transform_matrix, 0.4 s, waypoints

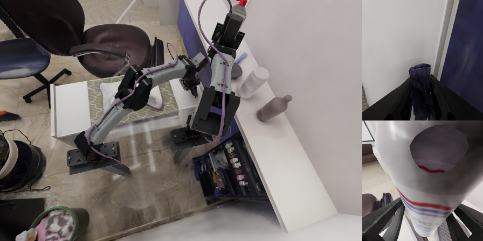R 331 -441 328, 76 -58 -29, -61 -79 0, 67. L 266 -302 54, 20 -34 -92, 17 -91 38, 29. Camera -209 -23 780, 35 -21 -91, -25 -96 13
right matrix: 0.229 -0.609 0.759 0.331 -0.173 -0.793 -0.584 -0.441 0.958 0.003 -0.287 0.328; gripper: 0.067
left matrix: 0.964 0.173 0.200 0.266 0.234 -0.910 -0.342 -0.302 0.123 0.377 -0.918 0.054; gripper: 0.029

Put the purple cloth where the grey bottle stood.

right matrix: 0.228 -0.613 0.757 0.331 -0.174 -0.790 -0.588 -0.441 0.958 0.002 -0.286 0.328; gripper: 0.026
left matrix: 0.965 0.164 0.205 0.269 0.225 -0.919 -0.323 -0.302 0.135 0.358 -0.924 0.031; gripper: 0.000
